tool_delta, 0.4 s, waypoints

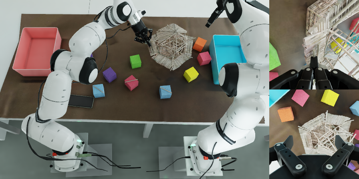R 411 859 760, -22 97 -9, -60 -21 -77, 88. L 98 1050 758, 54 74 -41, 84 -53 15, 3. Camera 1197, 1 92 39, 100 -1 0

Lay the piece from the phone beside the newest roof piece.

R500500500500500500500 L497500497500499501497
